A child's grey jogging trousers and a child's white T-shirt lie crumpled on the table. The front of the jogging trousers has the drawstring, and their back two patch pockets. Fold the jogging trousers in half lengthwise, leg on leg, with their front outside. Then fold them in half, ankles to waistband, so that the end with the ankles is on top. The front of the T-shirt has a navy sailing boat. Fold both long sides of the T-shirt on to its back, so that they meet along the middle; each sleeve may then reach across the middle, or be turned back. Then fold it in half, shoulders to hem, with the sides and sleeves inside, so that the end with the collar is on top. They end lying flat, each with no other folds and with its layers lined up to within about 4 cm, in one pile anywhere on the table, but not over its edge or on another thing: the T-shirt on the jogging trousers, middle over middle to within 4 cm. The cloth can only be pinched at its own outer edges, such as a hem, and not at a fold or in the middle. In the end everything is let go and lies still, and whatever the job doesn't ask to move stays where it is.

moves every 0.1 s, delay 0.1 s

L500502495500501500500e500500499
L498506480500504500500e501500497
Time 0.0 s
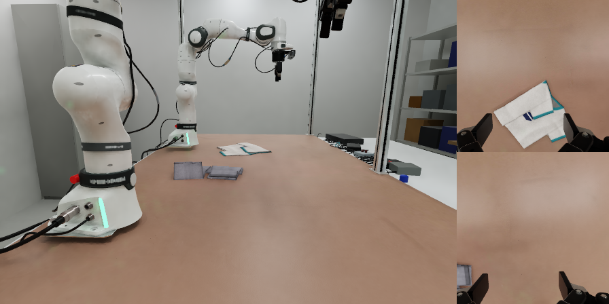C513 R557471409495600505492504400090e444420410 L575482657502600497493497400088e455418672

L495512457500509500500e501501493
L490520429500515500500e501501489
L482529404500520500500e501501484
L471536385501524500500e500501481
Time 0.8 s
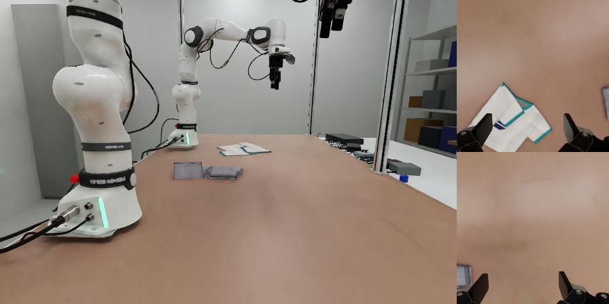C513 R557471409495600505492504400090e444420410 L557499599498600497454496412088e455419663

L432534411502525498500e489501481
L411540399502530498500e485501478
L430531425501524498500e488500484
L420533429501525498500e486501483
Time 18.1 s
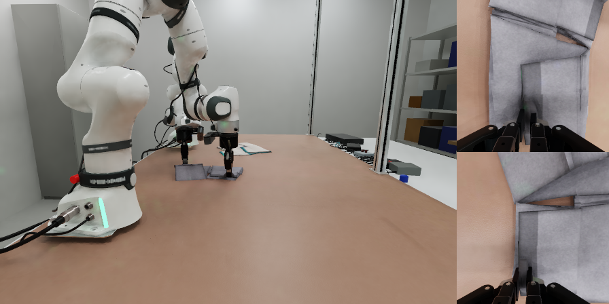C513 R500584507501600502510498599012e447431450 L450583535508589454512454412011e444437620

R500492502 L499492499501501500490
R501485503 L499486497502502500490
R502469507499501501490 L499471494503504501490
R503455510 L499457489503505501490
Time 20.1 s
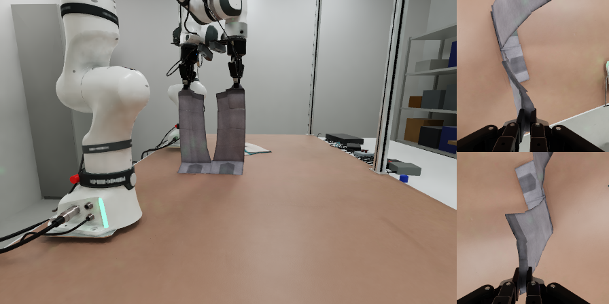C513 R508488517501600500539500592012e433419423 L455489543492598482466481408011e441416673

R499425502500520502490 L520420522508526493490
R498429503500521502490 L521424524508528493490
R498440505500520502490 L519434521507527493490
R499449507500518502490 L517442518507525494490
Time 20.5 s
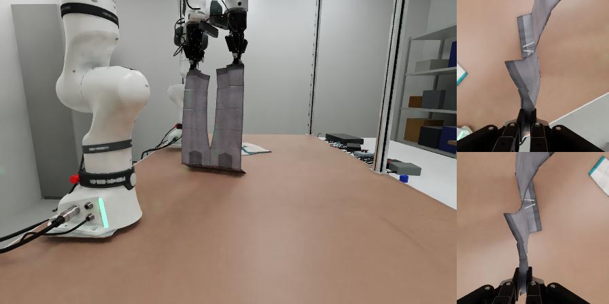C513 R508467514502600500560499580012e434419423 L462468554495600494445493417011e442416674

R500463509499513502490 L512455510505521495490
R500472510499510502490 L508465503504517496490
R499483511500505502490 L504477494502513497490
R499490510500502503490 L501486489501510498490
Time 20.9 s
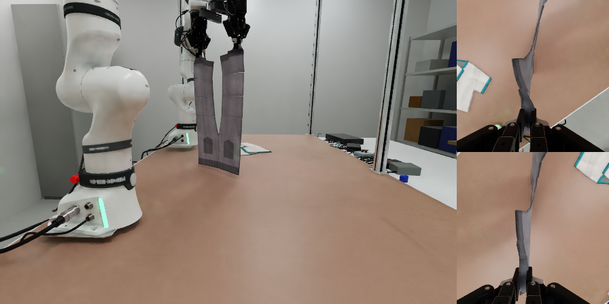C513 R508457514503600500571498571012e435420426 L466458561499600500434499425011e442416674

R497494509 L499491486500508498490
R496496508500499503490 L498493485500507499490
R495496508500498503490 L497493485500507499490
R495496508500498503490 L497492486500506499490
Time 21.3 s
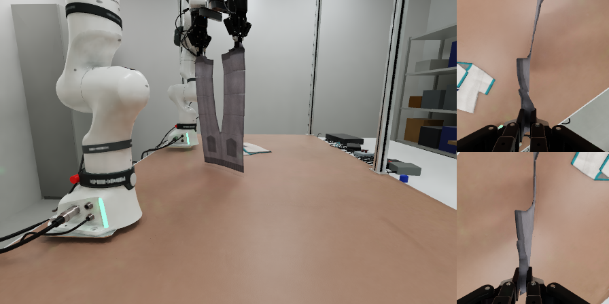C513 R509456514502600499572499569012e436420428 L467458561499600501433500426011e442416672

R495497508501498503490 L496491486499506499490
R495498508501498502490 L496492487499505500490
R496499506501498502490 L496493490499504500490
R497500503 L497495494
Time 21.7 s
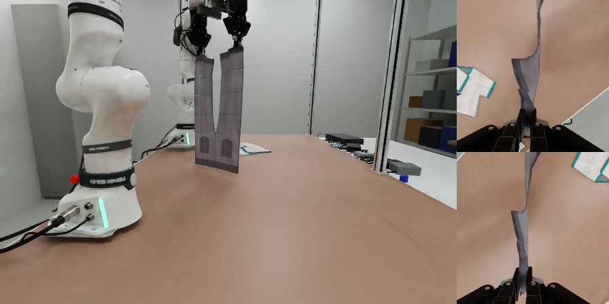C513 R508456516501600499572500570012e437421429 L467456558501600501429501429011e441416670

L497497498
L497499501
L497500502
L497500502
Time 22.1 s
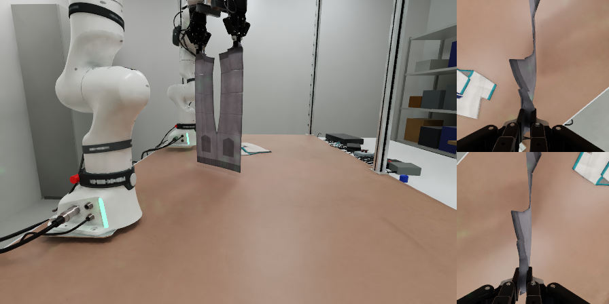C513 R508456517500600499571501571012e437421430 L467455557501600501429501430011e440416668

L497500502
L498500502
L498500502
L499500502
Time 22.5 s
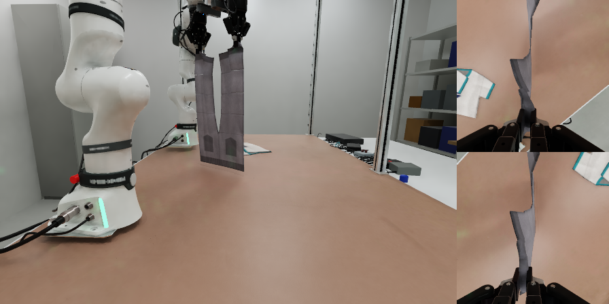C513 R508456516500600499571501571012e437421430 L466455557500600501429501430011e440416668

L499500502
L499500502
L499501502
L499501502
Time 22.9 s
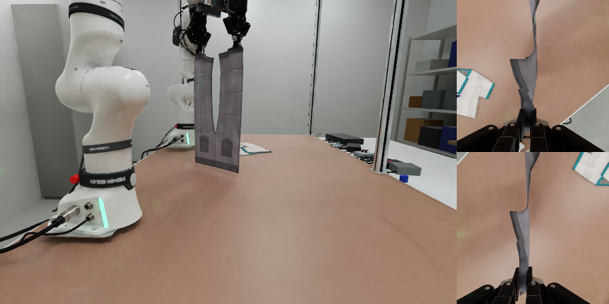C513 R508456516500600499571501571012e437421430 L466455557500600500429500430011e440416668

L499501502
L499502502
L499502501
L499502501
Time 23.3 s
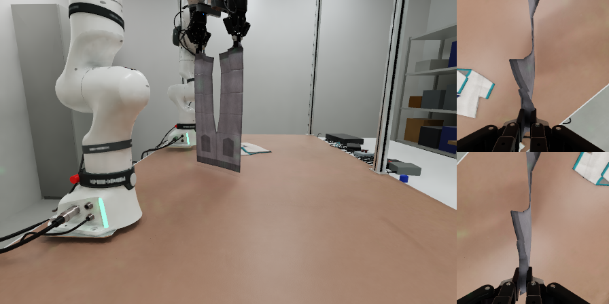C513 R508456516500600499571501571012e437421430 L466455558500600500429500430011e441416669

L499502500
hold
hold
hold
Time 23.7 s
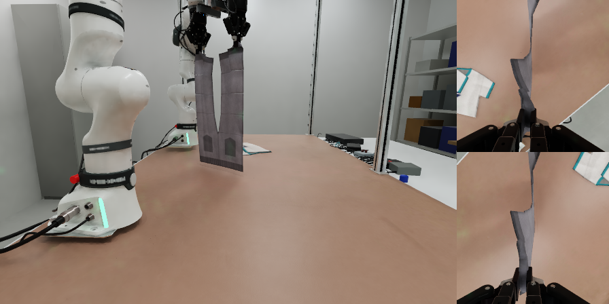C513 R508456516500600499571501571012e437421430 L466456558500600501429500430011e441416669

hold
hold
hold
hold
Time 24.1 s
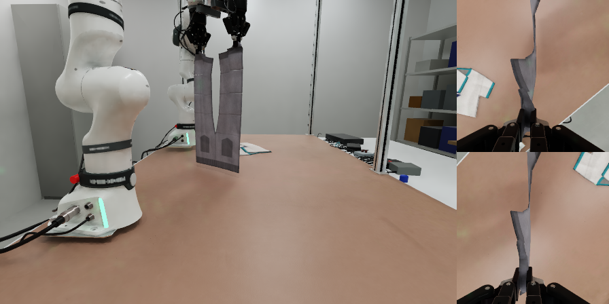C513 R507456516500600499571501571012e437421429 L466456558500600501429500430011e441416669

hold
hold
hold
hold
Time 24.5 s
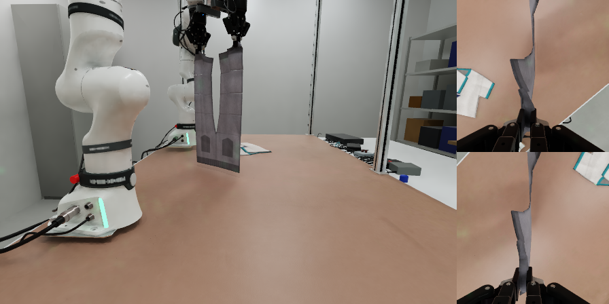C513 R507456516500600499571501571012e437421429 L466455558500600500428500430011e441416669

hold
hold
hold
hold
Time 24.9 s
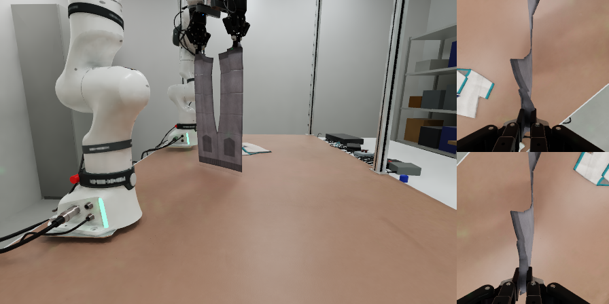C513 R507456516500600499571501571012e437421429 L466456558500600500428500430011e441416669

hold
hold
hold
hold
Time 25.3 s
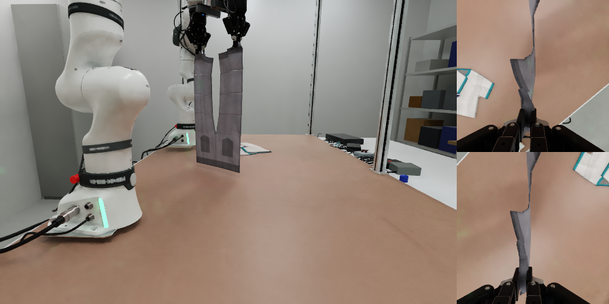C513 R507456516500600500571500571012e437421429 L466456558500600500429500430011e441416669

hold
hold
hold
hold
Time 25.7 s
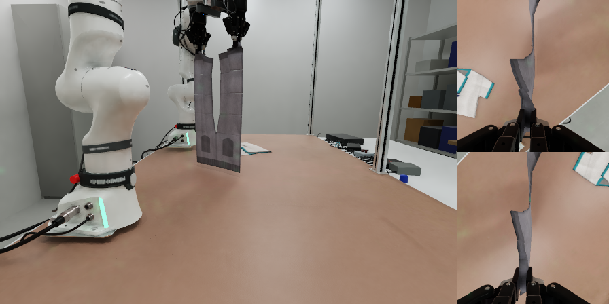C513 R507456516500600500571500571012e437421429 L466456558500600500429500430011e441416669

hold
hold
hold
hold
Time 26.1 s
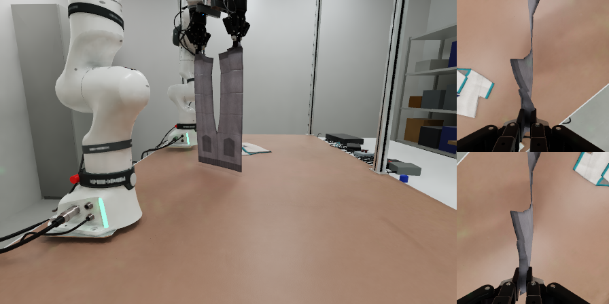C513 R507456516500600500571500571012e437421429 L466456558500600500429500430011e441416669

hold
hold
hold
hold
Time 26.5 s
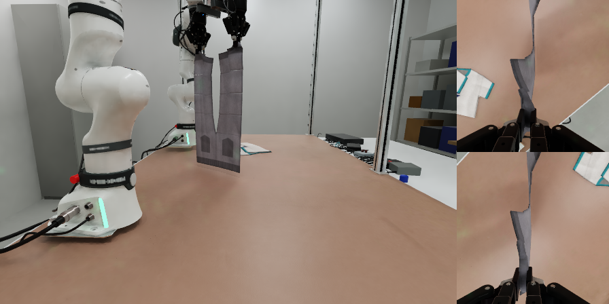C513 R507456516500600500571500571012e437421429 L466456558500600500429500430011e441416669

hold
hold
hold
hold
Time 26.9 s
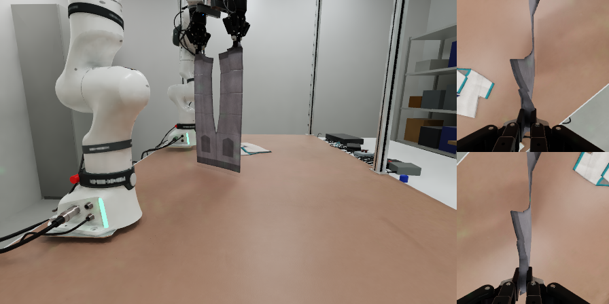C513 R507456516500600500571500571012e437421429 L466456558500600500429500430011e441416669

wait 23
R500500500
R499500500 L500500501
R494499499500502500490 L498499502500502500490
R490499498500503500490 L496499502500503500490
R482499496500506500490 L492499504500506500490
R474499494500508500490 L490499506500509500490
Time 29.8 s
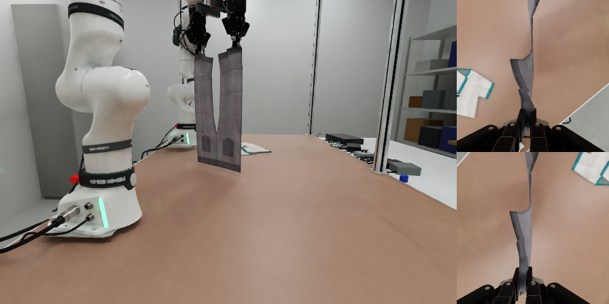C513 R506456517500600499573501568012e436421429 L465455558500600500428500430011e441416670

R463498490500510499490 L486499509500513500490
R455496488500512499490 L484499511501515500490
R446496485500515499490 L479499513501518500490
R441496483500517498490 L476499515501520500490
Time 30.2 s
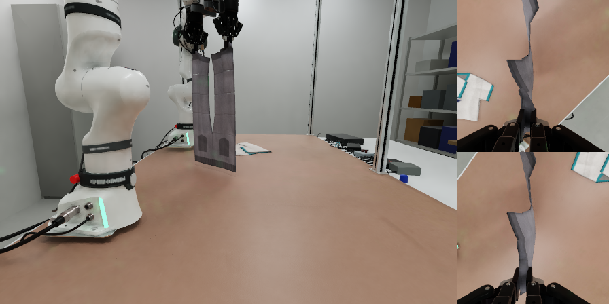C513 R495455517498600500581502558012e433419424 L461455559500600500420500439011e441416672

R436498481500518498490 L472499517501522500490
R433499481500518498490 L469499518501522500490
R428500481500519498490 L464499519501522500490
R424501482500519498490 L460499519501523500490
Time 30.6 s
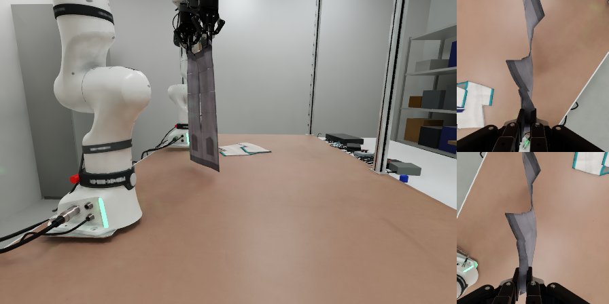C513 R475454514498600499591502541012e426418414 L452454562500600499410499457011e441416676

R420501483500519498490 L456499518502523500490
R418501485501518499490 L453500517502522500490
R416501486501517499490 L450500516502520499490
R415501488501515501490 L448501515502518500490
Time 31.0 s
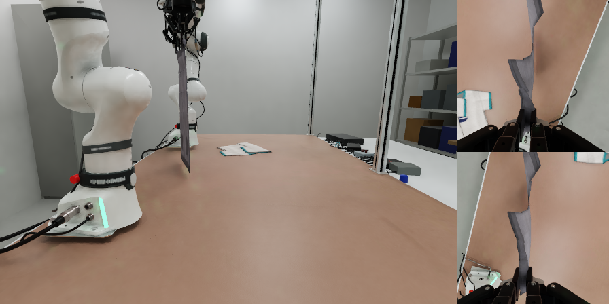C513 R450454512501600499598499522012e419418405 L437453565500600499403500476011e441416679

R420501489501513502490 L448501513502516500490
R426501490501511502490 L449501512502514501490
R433500491501510502490 L451501510502512501490
R437500492501509502490 L452501509502511502490
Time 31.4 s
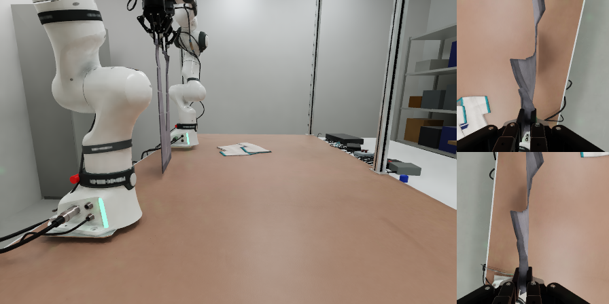C513 R426454512502600499600498509012e415418400 L422453567502600498401502490011e440416680

R443499493501507503490 L455501508502509503490
R448498493501506503490 L457501507503508503490
R457498493500505503490 L463502505503506504490
R463497494500504502490 L466502503503505504490
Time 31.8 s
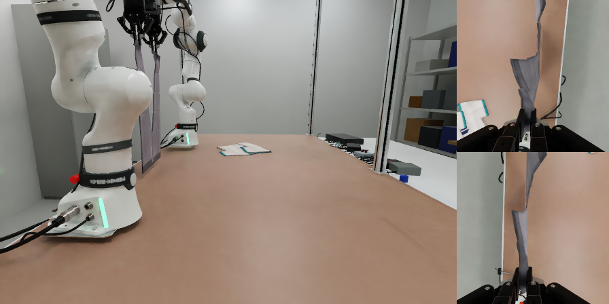C513 R410455511502600499600498502012e412419399 L411453569503600498400503499011e439416680

R472496495501503502490 L472502501503503504490
R477495495501502503490 L476503499503502503490
R485493496501501503490 L481503498503501503490
R490493496501501503490 L485502497503500503490
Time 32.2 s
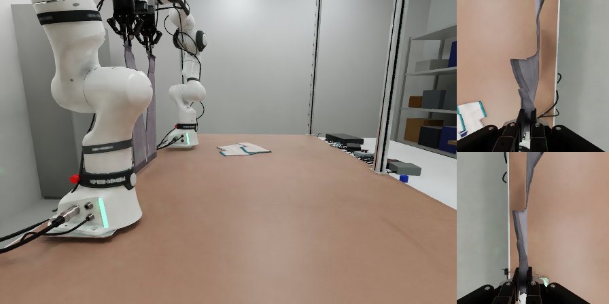C513 R403456511503600499600497499012e411419399 L406453570503600498400503502011e439416680

R493492497501501503490 L488502497503500504490
R494492497501500503490 L489501497503499504490
R495492497501500503490 L489501497503499504490
R495492497501500503490 L490501496503499504490
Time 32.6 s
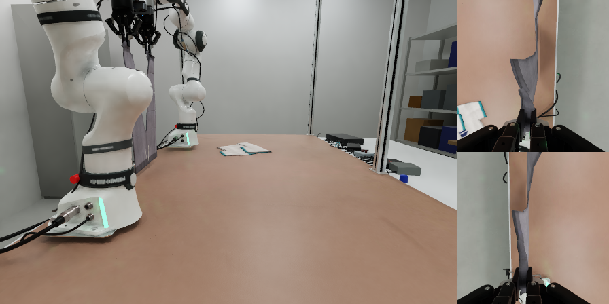C513 R402456511503600499600497498012e411419399 L404453571502600498400502502011e438416680

R495492497501500503490 L492501496502500503490
R496493497 L496499495
R498495496 L499498496
R500498496 L500497497
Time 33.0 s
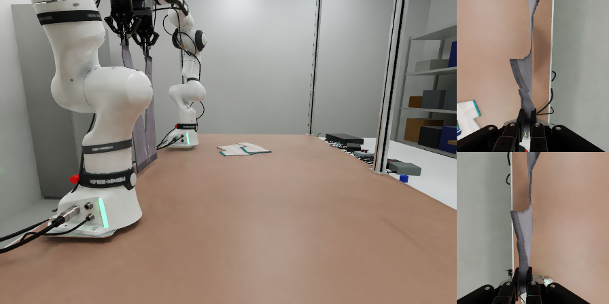C513 R401454511501600500600499498012e411419399 L402454570500600500400500502011e438415679

R501499496 L501498500
R501501497 L501498502
R501501499 L501499503
L501500503
